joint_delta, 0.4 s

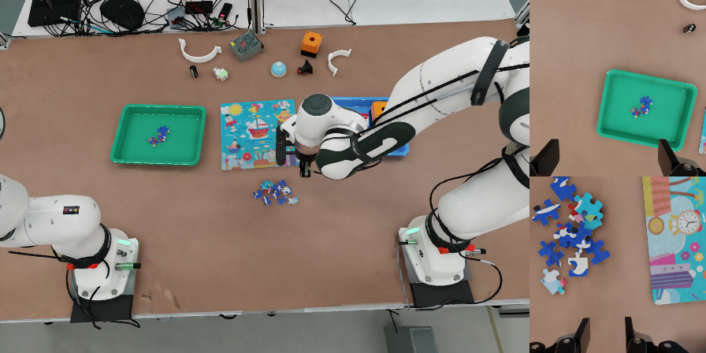R joints 14 8 44 -144 -10 151 -19, 233 -126 95, 0 1 -100, 100 -7 0, 35. L joints 3 -3 -9 -91 2 87 -12, 530 491 506, 0 4 -100, 10 -99 -4, 90. Camera -233 9 1076, 41 0 -91, -4 -100 -1

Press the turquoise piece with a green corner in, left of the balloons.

R570547502559453462604500
